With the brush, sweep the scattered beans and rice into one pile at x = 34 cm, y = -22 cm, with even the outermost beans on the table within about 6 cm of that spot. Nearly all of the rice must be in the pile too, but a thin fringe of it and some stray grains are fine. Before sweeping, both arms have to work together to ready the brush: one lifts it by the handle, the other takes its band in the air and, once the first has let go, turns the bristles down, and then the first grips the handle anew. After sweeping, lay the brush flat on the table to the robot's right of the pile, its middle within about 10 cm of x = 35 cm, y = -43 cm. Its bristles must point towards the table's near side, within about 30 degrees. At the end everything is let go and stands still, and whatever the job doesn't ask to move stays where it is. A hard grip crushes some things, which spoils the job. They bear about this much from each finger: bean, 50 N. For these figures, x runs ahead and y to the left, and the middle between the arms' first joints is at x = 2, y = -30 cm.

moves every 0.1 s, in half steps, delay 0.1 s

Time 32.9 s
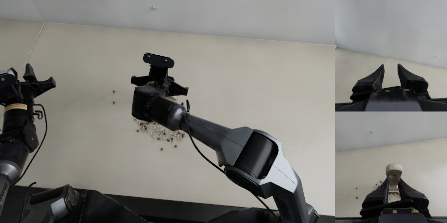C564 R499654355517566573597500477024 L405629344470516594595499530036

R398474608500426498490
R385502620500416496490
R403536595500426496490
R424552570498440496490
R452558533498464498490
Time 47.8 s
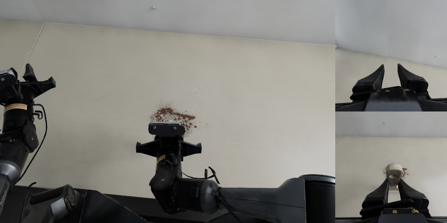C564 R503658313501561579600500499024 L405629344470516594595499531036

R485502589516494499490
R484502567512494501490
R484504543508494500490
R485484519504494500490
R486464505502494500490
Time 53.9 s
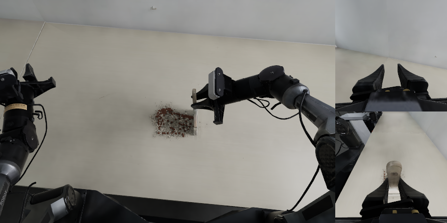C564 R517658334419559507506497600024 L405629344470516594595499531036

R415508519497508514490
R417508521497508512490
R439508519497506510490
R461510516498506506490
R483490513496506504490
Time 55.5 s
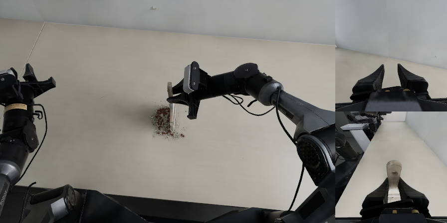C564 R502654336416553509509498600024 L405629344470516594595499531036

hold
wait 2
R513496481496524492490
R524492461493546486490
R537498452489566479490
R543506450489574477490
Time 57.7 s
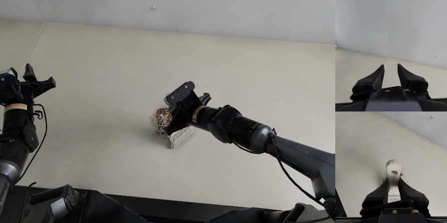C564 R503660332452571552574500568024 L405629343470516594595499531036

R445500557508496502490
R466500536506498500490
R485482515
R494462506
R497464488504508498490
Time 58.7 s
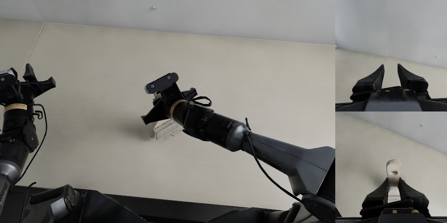C564 R495653332465568564587499549024 L405629343470516594595499531036

R504498424516576505490
R506508422518580505490
R507520444516568503490
R506526464514554501490
R503530490512530501490
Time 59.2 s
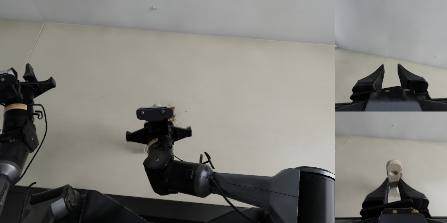C564 R495655316499562578600501501024 L405629343470516594595499531036

R502534504508512498490
R499522516508502498490
R497510522508498496490
R498506534510496495490
R499506546512496495490
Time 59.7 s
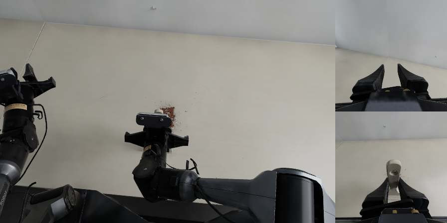C564 R496658317504559581600501494024 L405629343470516594595499531036

R499504556512496495490
R497504558512494497490
R495504558512494497490
R493504556512494497490
R492506544510494497490
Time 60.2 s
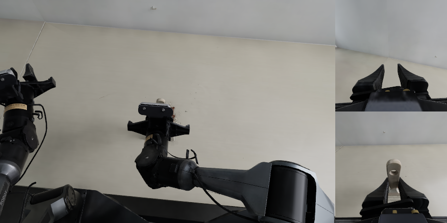C564 R497657327505553585600501494024 L405629343470516594595499531036

R492506534508494496490
R491486520506494498490
R491466510504494498490
R492470506502494498490
R494476506
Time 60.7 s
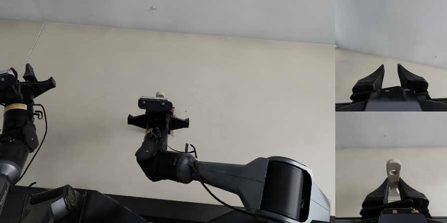C564 R496655330504551586600501495024 L405629343470516594595499531036

R498484506
R498490506
R500490506
R498490506
R498490506
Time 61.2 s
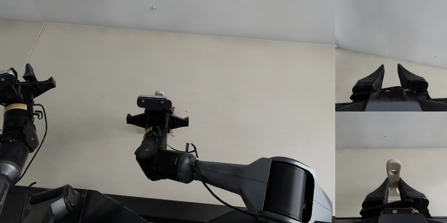C564 R496655330504552585600500495024 L405629343470516594595499531036

R498492506
R500494504
R500496502
hold
hold
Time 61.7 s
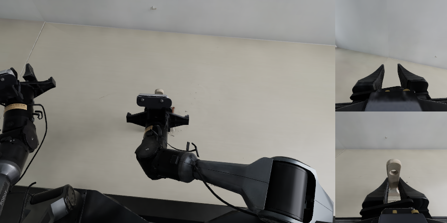C564 R496653331503550586600500496024 L405629343470516594595499531036

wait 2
R520490539500510500490
R540480578502520500490
R556482611502528498490
R563498620502530498490
R565518620500532496490
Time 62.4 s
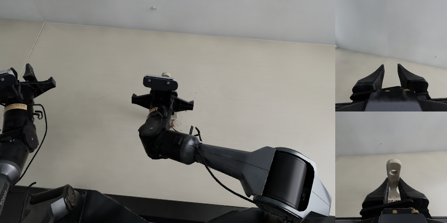C564 R503648347513548587599502484024 L405629343470516594595499531036

R563528618498530496490
R549536591498526496490
R536544566498520498490
R518552531496512498490
R504556508496506500490
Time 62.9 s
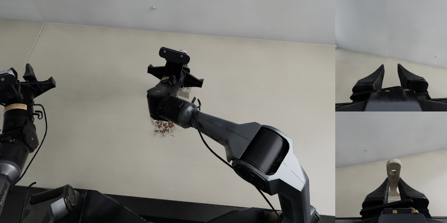C564 R513654365528547584595500468024 L405629343470516594595499531036

R494540492
R491524485496502502490
R488518471492500502490
R484518459488500501490
R481518447486500503490
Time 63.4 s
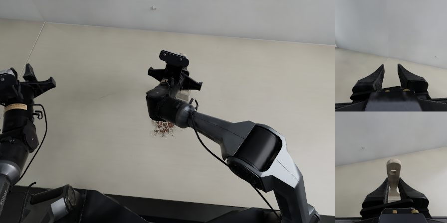C564 R512657363529549582594501467024 L405629343470516594595499531036

R481518439484500503490
R487518449488500503490
R492516461490502501490
R499494478494502500490
R503472486
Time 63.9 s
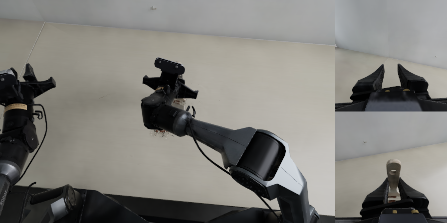C564 R509657356527554580595501468024 L405629343470516594595499531036

R503474490
R498482494
R498494494
R498502494
R498502494
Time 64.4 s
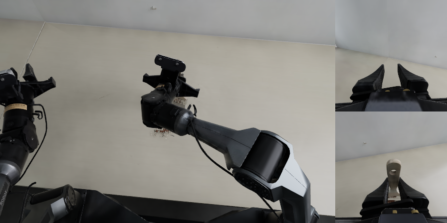C564 R510654355528554579595500467024 L405629343470516594595499531036

R498502494
R498502496
R498500498
hold
hold
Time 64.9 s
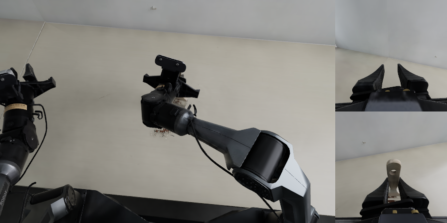C564 R510654355528555578594500467024 L405629343470516594595499531036

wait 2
R549492479476486505490
R601486458454474507490
R641502444437464510490
R657524443431462510490
R643570442429458510490
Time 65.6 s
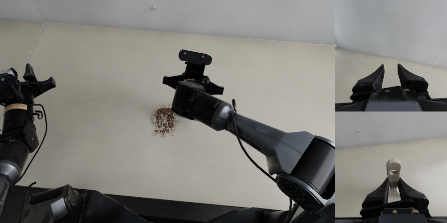C564 R531651347515577561598496481024 L405629343470516594595499531036

R625600443429456510490
R578608458441462511490
R542602474453470511490
R511568491475482509490
R498544496488490505490
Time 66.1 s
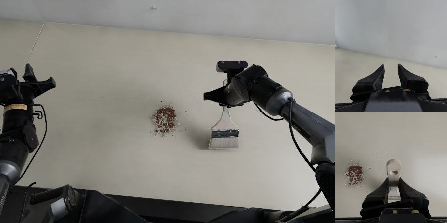C564 R548668339500596528600498506024 L405629343470516594595499531036

R498524500
R500516502
R502516502
R502516502
R500514500
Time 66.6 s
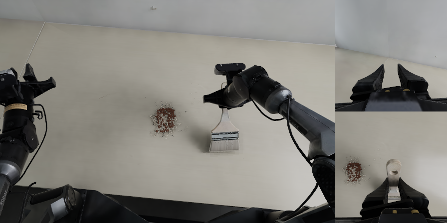C564 R548669339499596527600499507024 L405629343470516594595499531036

R500510500
R500506500
hold
hold
hold
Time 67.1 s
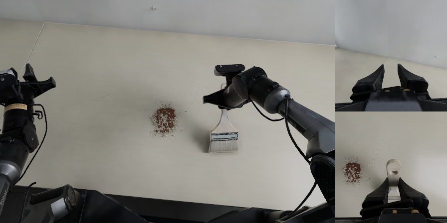C564 R548671339499596526600500507024 L405629343470516594595499531036

hold
R457460490518484505490
R415422481537468512490
R365412472551454517490
R339418471559450519490
R328444468559448519490
R322460466559448519490
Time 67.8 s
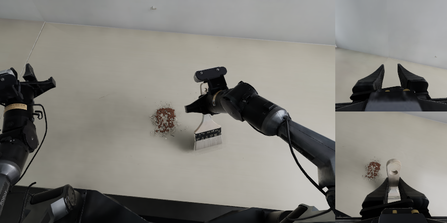C564 R524660333479584550594503535024 L405629343470516594595499531036

R351478472549456519490
R379490477541464516490
R428514490524480509490
R462528498510490505490
R482518507504496502490
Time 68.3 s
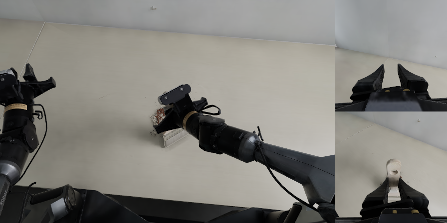C564 R502660330460567562584499555024 L405629343470516594595499531036

R487508509
R483508517
R476508527500500500490
R472506536
R470504540502500502490
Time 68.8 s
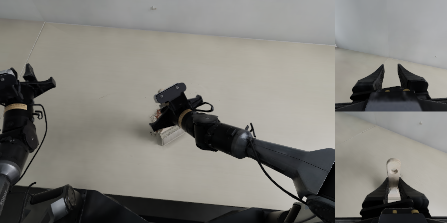C564 R498660334459566563583499555024 L405629343470516594595499531036

R472502538
R476502535
R483500525
R487498517
R494478506
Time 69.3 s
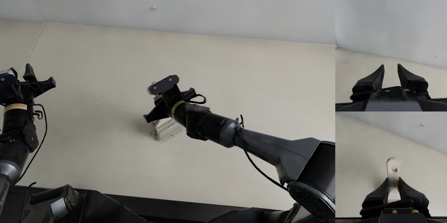C564 R495661339459566563583499555024 L405629343470516594595499531036

R498456500
R552456501488514495490
R606458506476526493490
R646472508465536488490
R658488505459538488490
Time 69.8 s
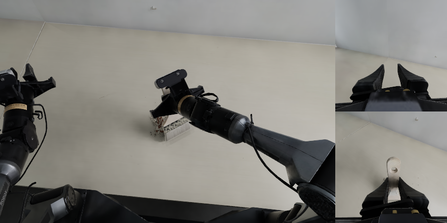C564 R508658340469575558589502545024 L405629343470516594595499531036

R656504501459538486490
R652510499459538488490
R644526500459536488490
R638542500459536488490
R596552499467530490490
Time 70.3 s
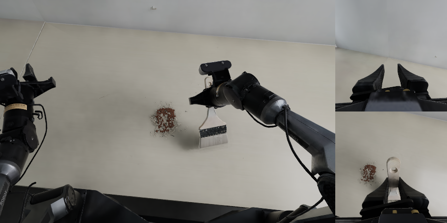C564 R541664340491592538599502517024 L405629343470516594595499531036

R558564499472524490490
R524540499484514495490
R506514502492508500490
R502496504
R500492504
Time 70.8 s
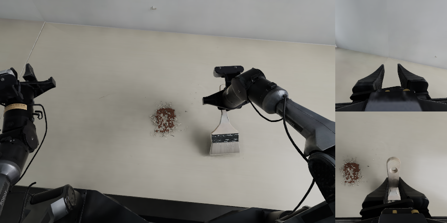C564 R548673339498596526600500507024 L405629343470516594595499531036

R500492504
R498492502
R500494502
hold
hold
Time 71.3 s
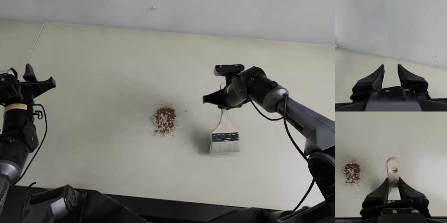C564 R548672340498597526600500507024 L405629343470516594595499531036

hold
R464490496508478500490
R428482490514456501490
R401472480522440503490
R387462474528432508490
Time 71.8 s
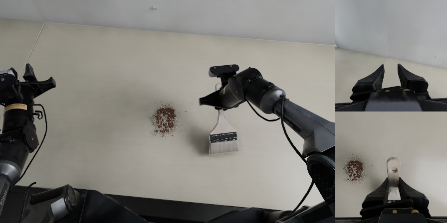C564 R540671339494595529597499523024 L405629343470516594595499531036

R392454466533436514490
R396450460537438516490
R406442459545448525490
R412438459550454531490
R424436462554466537490
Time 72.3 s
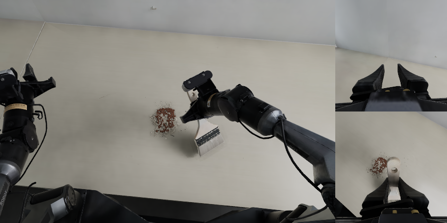C564 R520662331468584544581501559024 L405629343470516594595499531036

R432436464556474541490
R446446465558486545490
R458454468559496547490
R474474464560508545490
R488486463560518543490
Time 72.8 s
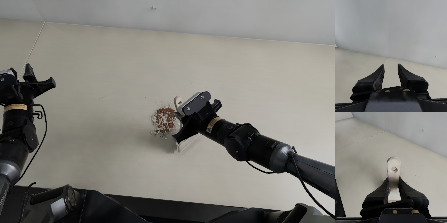C564 R509655322442551564575501567024 L405629343470516594595499531036

R504492470548520535490
R515498479537520524490
R515494489523512513490
R510494495514506507490
R504494496508502502490
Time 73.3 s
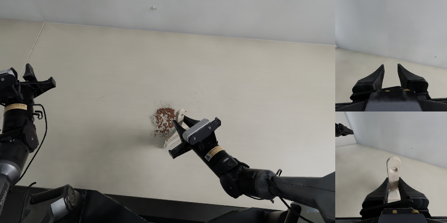C564 R509655318444526578581500558024 L405629343470516594595499531036

R502496496
R504498496
R504498496
R502498498
hold
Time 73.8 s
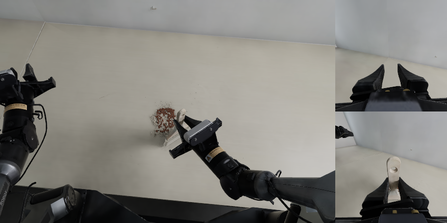C564 R510655318444525579582499558024 L405629343470516594595499531036

hold
hold
hold
R500512500
R500524500
R496520504
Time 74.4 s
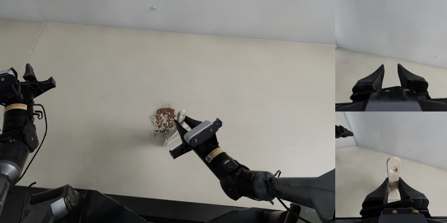C564 R510657318445525580582498557024 L405629343470516594595499531036

R492510508
R485506515
R479506525
R472506536
R468506542
